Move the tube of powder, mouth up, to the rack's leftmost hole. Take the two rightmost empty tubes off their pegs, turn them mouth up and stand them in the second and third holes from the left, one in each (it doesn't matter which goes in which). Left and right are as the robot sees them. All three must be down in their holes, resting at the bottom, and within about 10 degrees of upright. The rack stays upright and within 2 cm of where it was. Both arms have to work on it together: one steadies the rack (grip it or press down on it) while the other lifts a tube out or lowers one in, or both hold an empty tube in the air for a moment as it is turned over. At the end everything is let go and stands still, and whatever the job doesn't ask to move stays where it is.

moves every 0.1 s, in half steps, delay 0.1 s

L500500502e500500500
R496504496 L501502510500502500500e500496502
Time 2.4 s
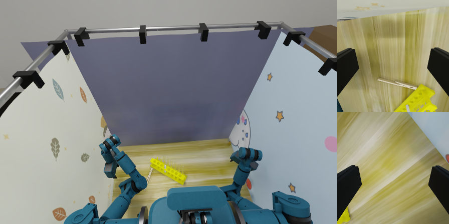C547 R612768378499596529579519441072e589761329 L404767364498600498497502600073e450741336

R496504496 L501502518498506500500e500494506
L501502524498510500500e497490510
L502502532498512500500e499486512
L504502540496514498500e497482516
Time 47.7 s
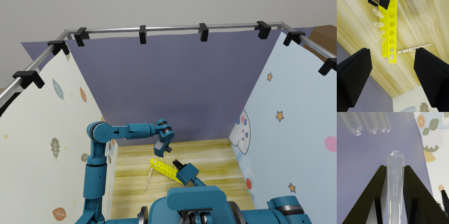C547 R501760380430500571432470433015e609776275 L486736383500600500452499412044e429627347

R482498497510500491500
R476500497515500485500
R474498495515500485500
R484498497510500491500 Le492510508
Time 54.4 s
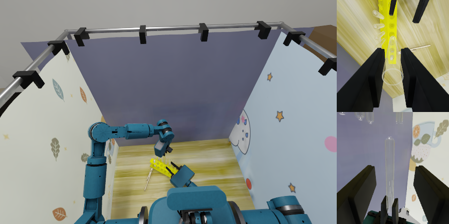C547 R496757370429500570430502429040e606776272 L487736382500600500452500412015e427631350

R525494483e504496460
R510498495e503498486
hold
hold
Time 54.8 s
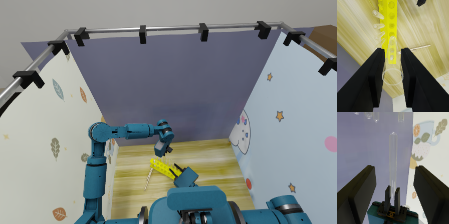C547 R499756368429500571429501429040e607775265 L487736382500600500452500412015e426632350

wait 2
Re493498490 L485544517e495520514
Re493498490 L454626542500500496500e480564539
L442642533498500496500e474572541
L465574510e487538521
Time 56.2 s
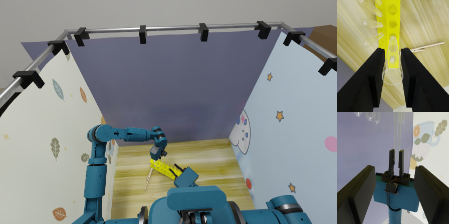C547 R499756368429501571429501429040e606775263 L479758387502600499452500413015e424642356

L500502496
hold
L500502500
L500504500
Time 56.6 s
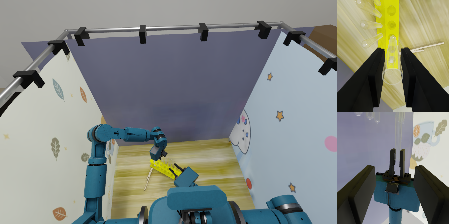C547 R499756369429501571429502429040e606775263 L479759387502600499452500413015e423642356

L500506500
L500504500
L500504498
L500506500
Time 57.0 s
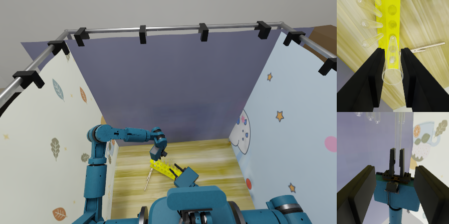C547 R499756369429501571429502429040e606775263 L479759387502600499452500412015e424642356

L500506500
L500504500
hold
hold
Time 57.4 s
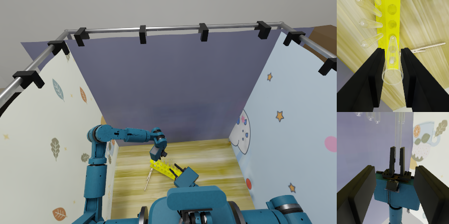C547 R499756369429501571429502429040e605775263 L478760387502600499452500412015e424642356

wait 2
Re492498492 L500504500
Re492498492 L500506500
L502506498
L500508500
L500510500
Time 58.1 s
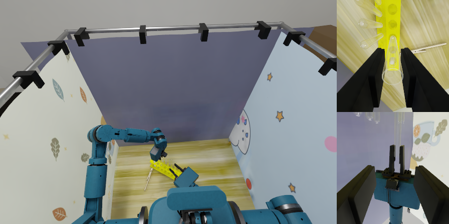C547 R499756369429501571429501429040e605774262 L478761387502600499452500412015e424643357

L500510500
L500510500
L500510500
L500516500
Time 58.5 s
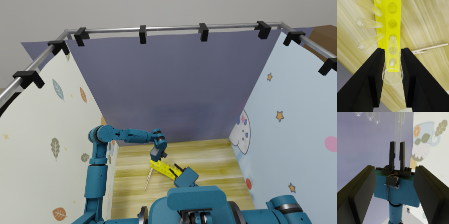C547 R499756369429501571429502429040e605774262 L478764387502600499452500412015e424645357

L500522498
L500524498
L500526500
L500520500
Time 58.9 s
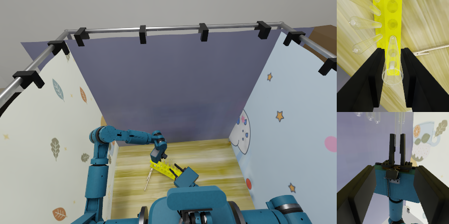C547 R499756369429501571429502429040e605774262 L478769387502600499452500412015e425647358

L500520498
L500526500
L500520500
L500520498
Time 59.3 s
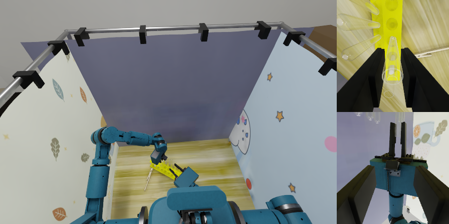C547 R499756369429501571429502429040e605774262 L478773387502600499452500412015e427650359

L500526500
L500520500e496520508
L500520498e496522508
L502526496
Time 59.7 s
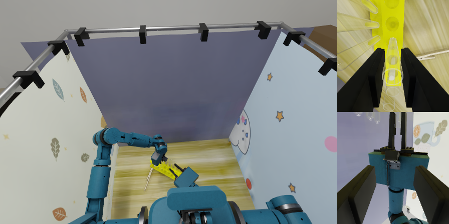C547 R499756369429501571429502429040e605774262 L479778387502600499451500413015e427654360

L500518498
L500510500
L500510500
L500506500498500500514
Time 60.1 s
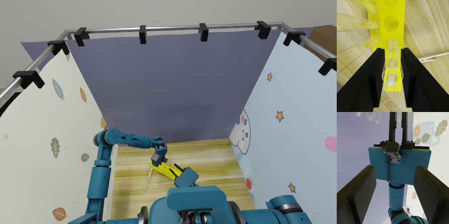C547 R499756369429501571429502429040e605774262 L479781387502600499452500412015e427656361

L500502500498500500508
hold
hold
hold
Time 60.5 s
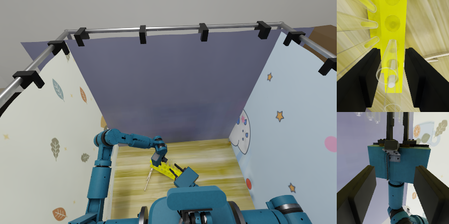C547 R499756369429501571429502429040e605774262 L479781387502600499452500412024e427657361

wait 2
L500492500
L500484500
L500478500
L500474500
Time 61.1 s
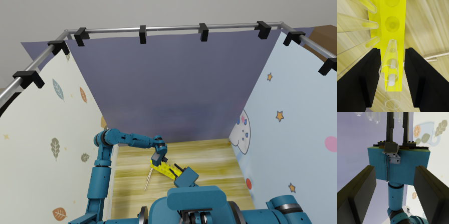C547 R499756369429501571429502429040e605774262 L479779387502600498452500412024e427655361

L500478502
L500478502
L500474500
L500478500
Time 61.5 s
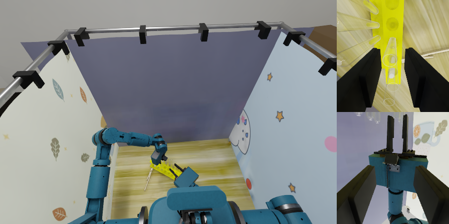C547 R499756369429501571429502429040e605774262 L479774387502600498452500412024e426652360

L500478500502500500520
L500474500502500500520
L502478502500500500510
L502478502
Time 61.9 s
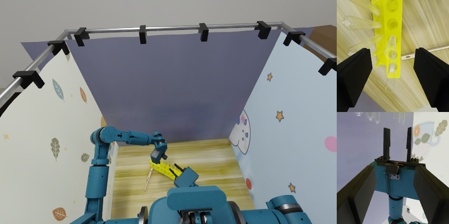C547 R499756369429501571429502429040e605774262 L479769387502600499452500412044e425649359

L500474502
L500478502
L500482500
L500484500
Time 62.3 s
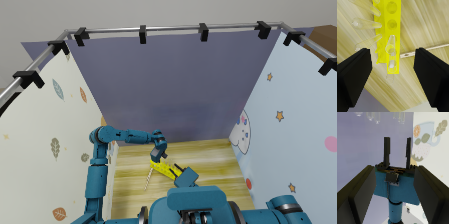C547 R499756369429501571429502429040e605774262 L479764387502600499452500412044e424646358

L500490500
hold
hold
hold
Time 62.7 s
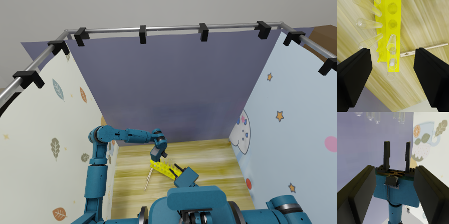C547 R499756369429501571429502429040e605774262 L479763387502600499452500412044e423645357

hold
hold
hold
hold
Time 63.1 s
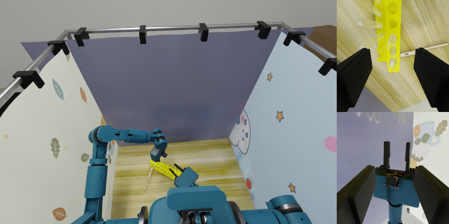C547 R499756369429501571429502429040e605774262 L479763387502600499452500412044e423645357

hold
hold
hold
hold
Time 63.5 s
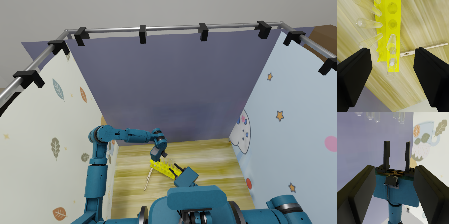C547 R499756369429501571429502429040e605774262 L479763387502600499452500412044e423645357

hold
hold
hold
hold
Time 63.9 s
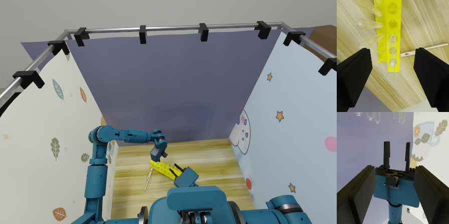C547 R499756369429501571429502429040e605774262 L479763387502600499452500412044e423645357

done
